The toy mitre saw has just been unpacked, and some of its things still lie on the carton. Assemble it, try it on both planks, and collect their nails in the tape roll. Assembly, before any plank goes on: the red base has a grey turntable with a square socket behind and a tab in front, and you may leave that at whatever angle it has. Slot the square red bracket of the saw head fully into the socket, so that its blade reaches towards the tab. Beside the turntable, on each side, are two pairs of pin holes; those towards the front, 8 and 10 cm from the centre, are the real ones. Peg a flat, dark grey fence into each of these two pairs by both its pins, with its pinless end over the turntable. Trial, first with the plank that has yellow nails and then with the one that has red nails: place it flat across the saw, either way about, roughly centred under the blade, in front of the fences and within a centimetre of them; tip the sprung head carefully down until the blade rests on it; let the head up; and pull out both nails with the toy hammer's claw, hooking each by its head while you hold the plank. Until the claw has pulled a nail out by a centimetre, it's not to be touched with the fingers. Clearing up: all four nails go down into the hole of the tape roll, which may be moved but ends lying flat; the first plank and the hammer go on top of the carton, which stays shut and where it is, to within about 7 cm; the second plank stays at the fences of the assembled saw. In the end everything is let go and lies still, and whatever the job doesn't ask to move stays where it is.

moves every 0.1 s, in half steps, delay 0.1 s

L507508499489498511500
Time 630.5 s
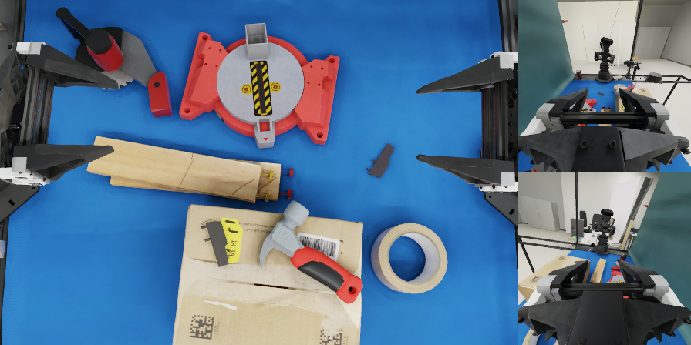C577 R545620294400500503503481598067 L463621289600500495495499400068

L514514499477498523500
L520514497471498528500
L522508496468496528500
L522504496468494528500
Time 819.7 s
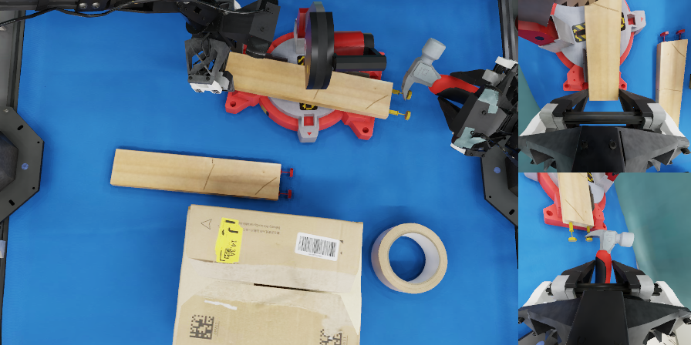C577 R581678331459560569529437572036 L488685333533594489479496402060

R496496511
R497492512
R500488513
R501486514
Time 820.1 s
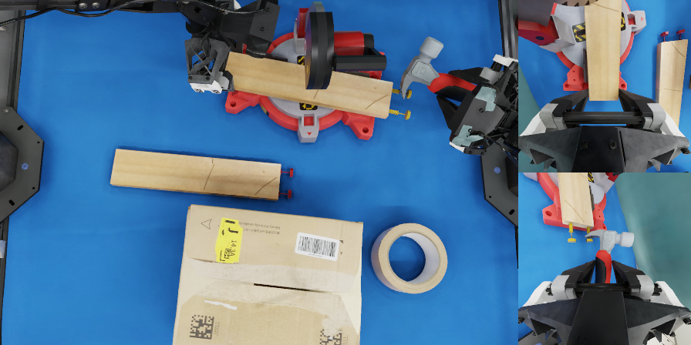C577 R581678332459560569527436572036 L488685333533594489479496402060

R501486514
R501480517
R500472520
R495464504495506507490
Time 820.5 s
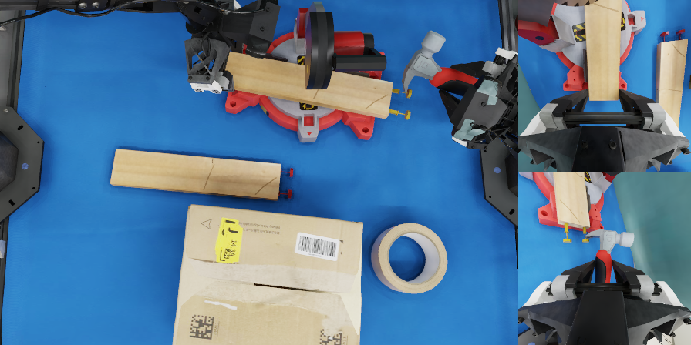C577 R581675334460560569526436572036 L488685333533594489479496402060

R486460486490508513490
R475464456482508516490
R469470435477506516490
R472476428476504514490
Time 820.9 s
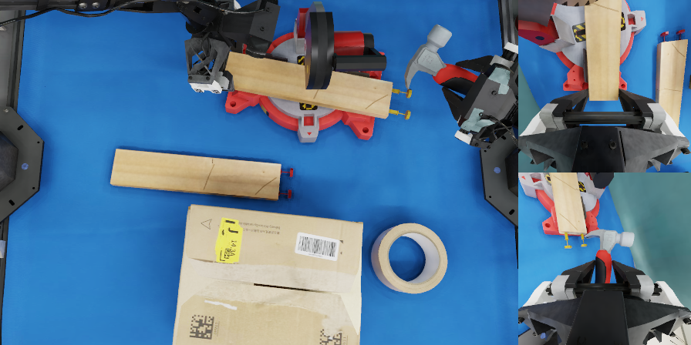C577 R579670329459563566534444575036 L488685333533594489479496402060

R473484424473504511490
R478490420470502511490
R478492423472500509490
R479498422471500508490
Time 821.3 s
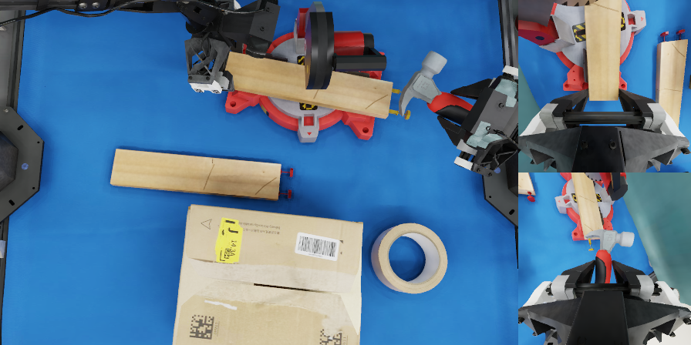C577 R576669316456571555538459583036 L488685333533594489479496402060

R481504418468502508490
R483506427471500505490
R483518430468498505490
R483528427464500506490
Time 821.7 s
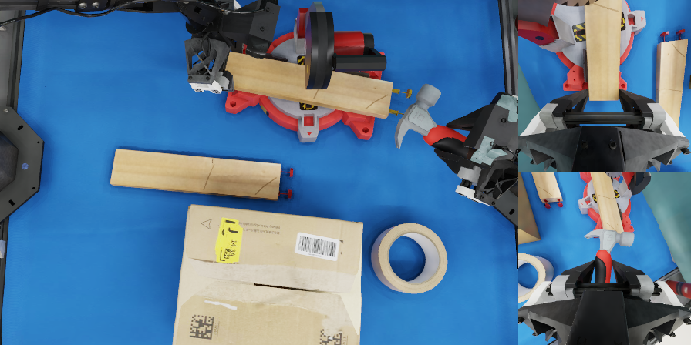C577 R574672303454578542540476588036 L488685333533594489479496402060

R487522444472500504490
R488538459473498501490
R492550471473500501490
R495552481477502500490
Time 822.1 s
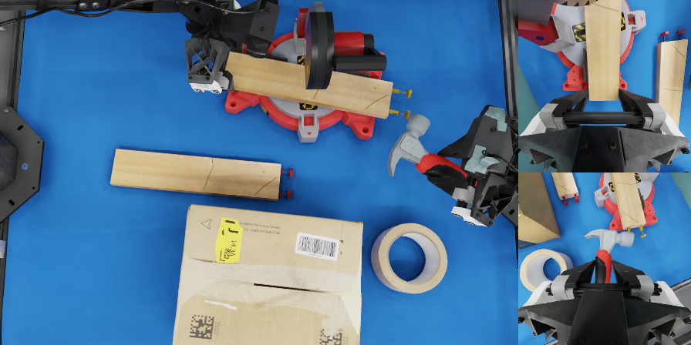C577 R572679294452584527540494591036 L488685333533594489479496402060

R498546491484502500490
R499542498490500497490
R501538502493500498490
R501528502
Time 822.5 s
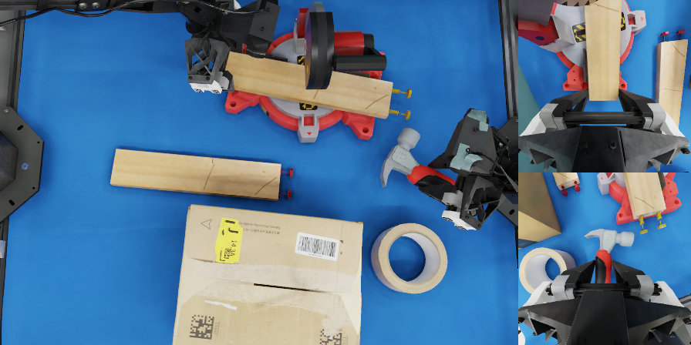C577 R571687292453586521541501591036 L488685333533594489479496402060

R501524502
R501520502
R502520503
R502516503
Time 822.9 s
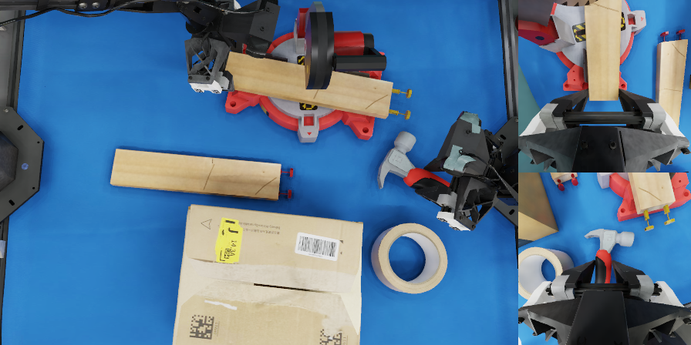C577 R571690292453586520542501591036 L488685333533594489479496402060

R502516503
R502518503
R505514503
R505508503
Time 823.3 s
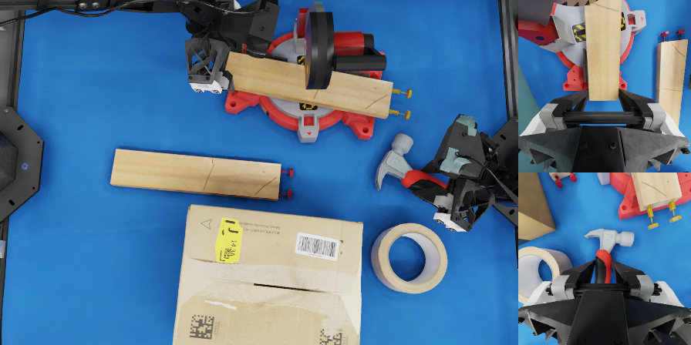C577 R571693292453586520541501591036 L488685333533594489479496402060

R505504503
R507504505
R507504505
R507504505
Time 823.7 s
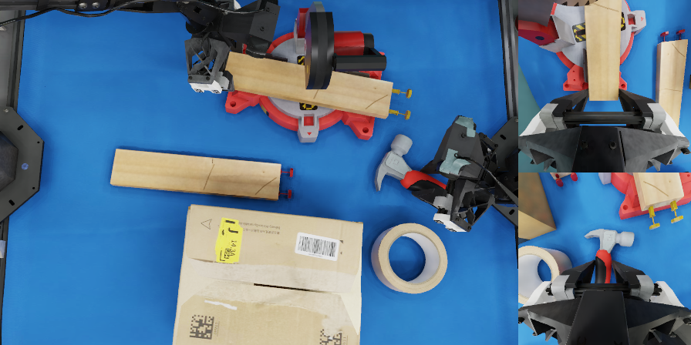C577 R571693292453586520541502591036 L488685333533594489479496402060

R507504505
R507504505
R507504505
R507504505
R505502503
R505502503
R504502502
R504502502
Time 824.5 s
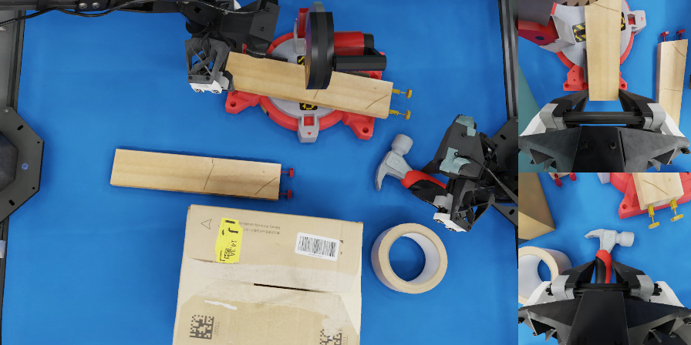C577 R571693292453586520541502591036 L488685333533594489479496402060

R504502502
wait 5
R501500502500500500517
R501500502500500500517
R498500501500500500513
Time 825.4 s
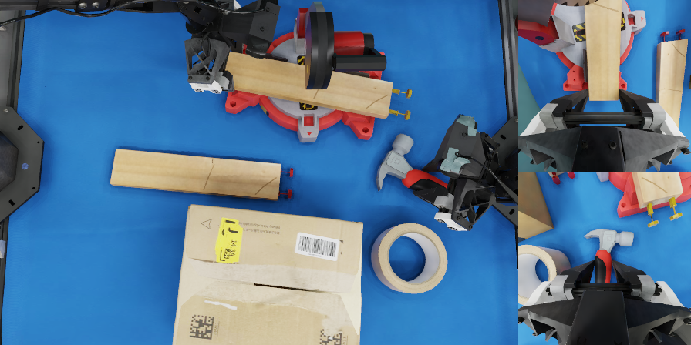C577 R572693293454586520541501591050 L488685333533594489479496402060

R494498499
R494498499
R496498498
R495498497
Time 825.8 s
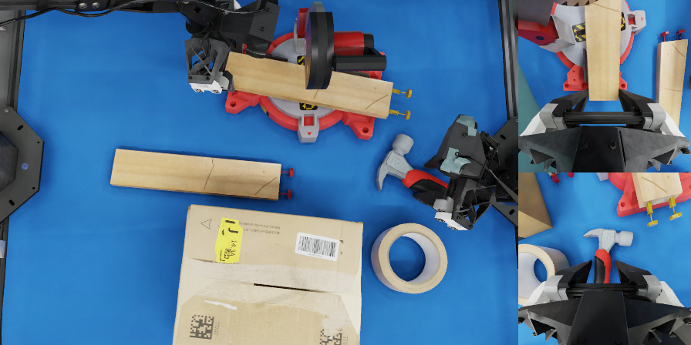C577 R572693293454586520541500591052 L488685333533594489479496402060

R495496497
R496496498
R495488497
R495482497
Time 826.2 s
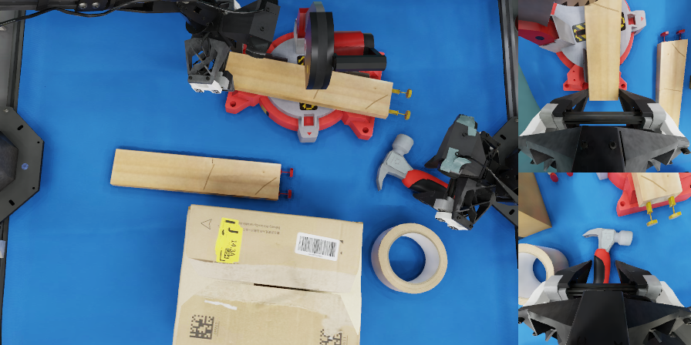C577 R573693293455587521541500591052 L488685333533594489479496402060

R492472496
R489464496
R487456493494504505500
R485452491495504507500
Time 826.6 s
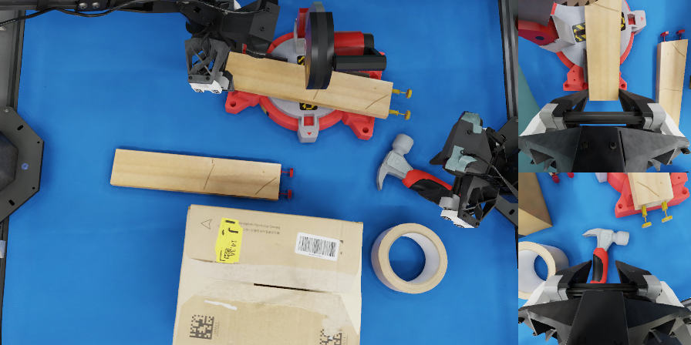C577 R574689294455587521540498592052 L488685333533594489479496402060

R483450498498502504500
R482448504501500502500
R477446526510496500480
R476446547520492497481
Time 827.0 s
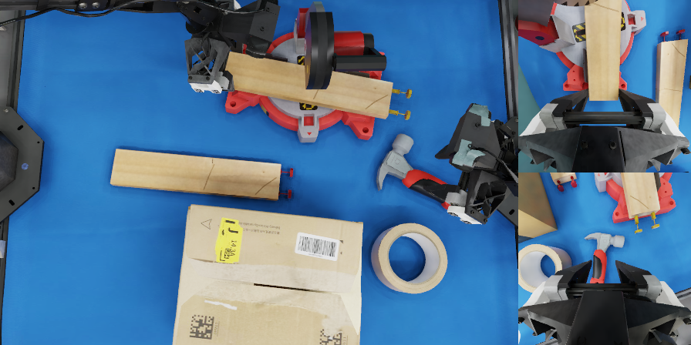C577 R573682296456587523537494593044 L488685333533594489479496402060

R472452565525488493489
R472458568527486492500
R474468548516492498500
R475478540513492497500
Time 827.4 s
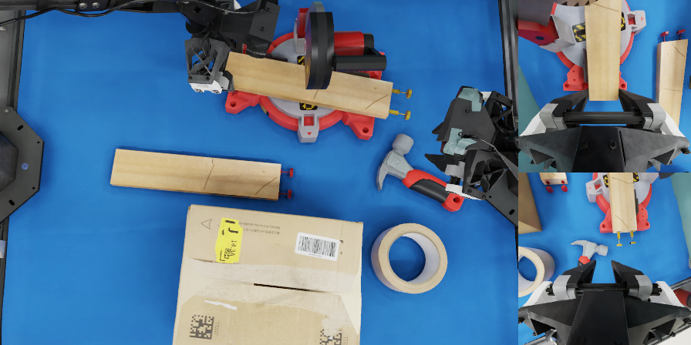C577 R572677308461586534529477593033 L488685333533594489479496402060

R474486538513490497500
R474488541513492497500
R474488535512494499500
R473490524507494502500
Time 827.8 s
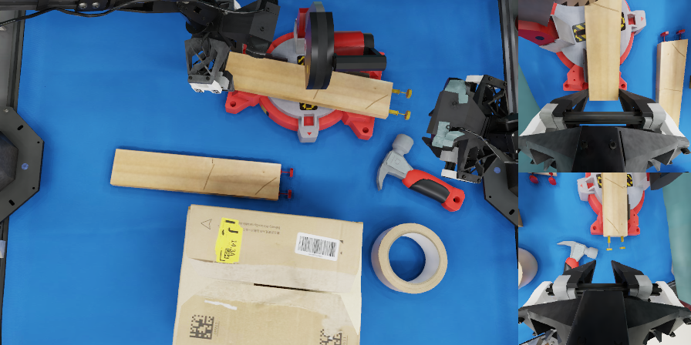C577 R571678314465585538521468592033 L488685333533594489479496402060

R472494517504496505500
R471496512502498506500
R473496511502498506500
R473496511502498506500
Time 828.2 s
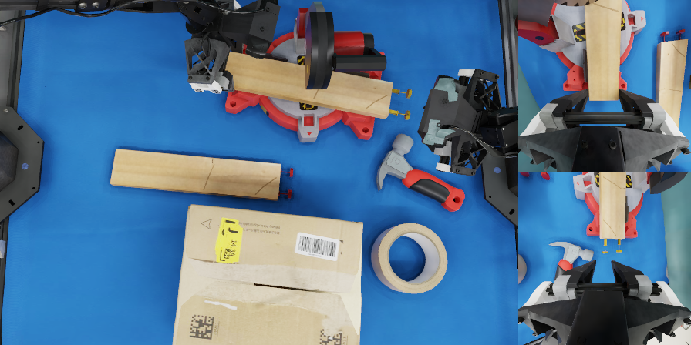C577 R570679317465585539518465592033 L488685333533594489479496402060

R476498511502500506500
R477496510501502507500
R479492506501500507500
R481488502499500506500
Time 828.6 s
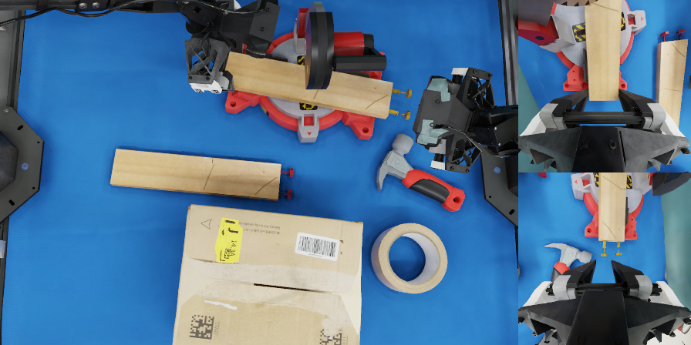C577 R569680318465585540517464592033 L488685333533594489479496402060

R483488501498502507500
R483488501498502507500
R483488501501502507500
R483488501501500507500
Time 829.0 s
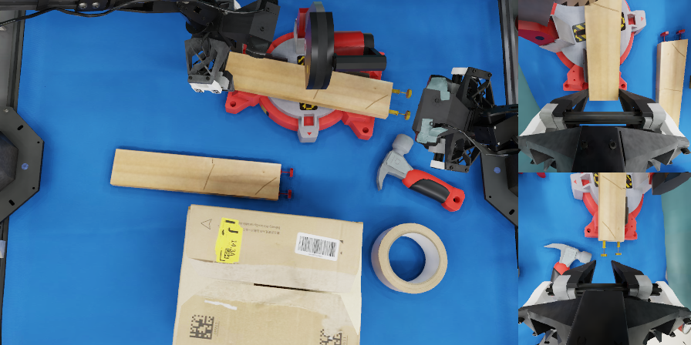C577 R569680318465585540518464592033 L488685333533594489479496402060

R483488501499500506500
R484488500
R483488498499500506500
R482488499499500506500
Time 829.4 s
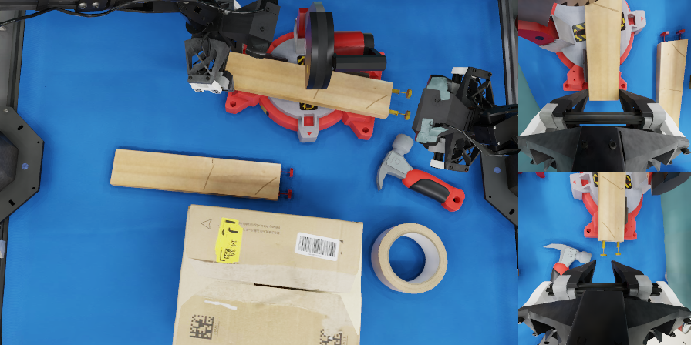C577 R569681318465585540518464592033 L488685333533594489479496402060

R482488499499500506500
R482488499498500507500
R482486499499500508500
R480486500499500508500
R483488501499500506500
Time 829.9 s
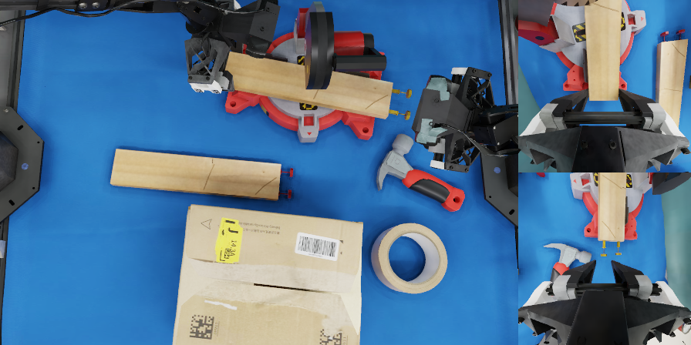C577 R569681318465585540518464592033 L488685333533594489479496402060

R483488501499500506500
R483488501501502507500
R488490501499502506500
R493494501500500503500
R498498501
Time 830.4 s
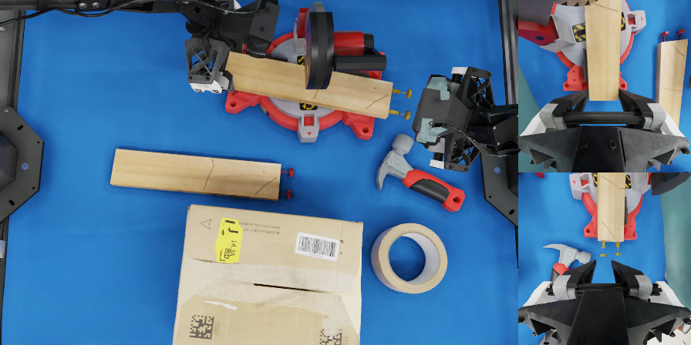C577 R569681318465585540518464592033 L488685333533594489479496402060

R500500500500500500500
hold
R493496501
R493494501
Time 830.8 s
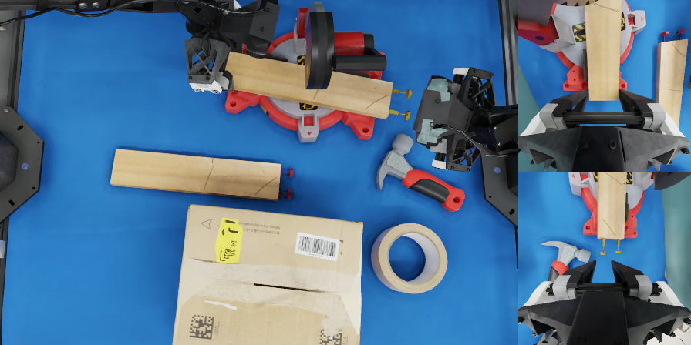C577 R570681318467585541517463591033 L488685333533594489479496402060

R490494500
R492496499
R492496499
R489494499
R489494499
R489494499
R489494499
R489492499
R489494499
R489494499
R482492499498500507500
R476488499497500510500
R469486499499500511500
R464484500500502513500
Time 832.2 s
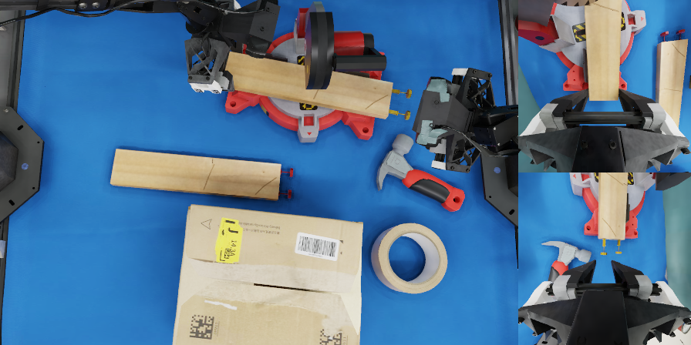C577 R569682318466585540517464592033 L488685333533594489479496402060

R463486501498502514500
R461490502499500511500
R464496506499500511500
R469500506499500508500
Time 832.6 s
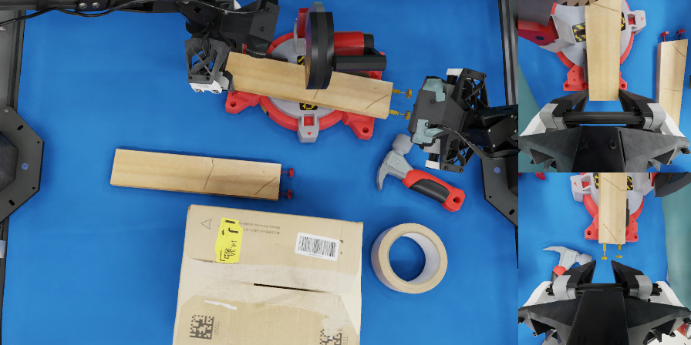C577 R567682319463584540518464592033 L488685333533594489479496402060

R473500508499500508500
R475496507499500508500
R477494506498502507500
R481494505499502506500
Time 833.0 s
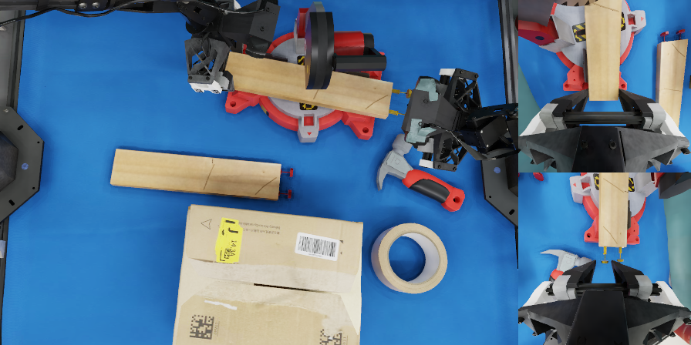C577 R565684319463584540518465592033 L488685333533594489479496402060

R480490503501502507500
R481490502499502508500
R485492504499502506500
R491494505500500503500
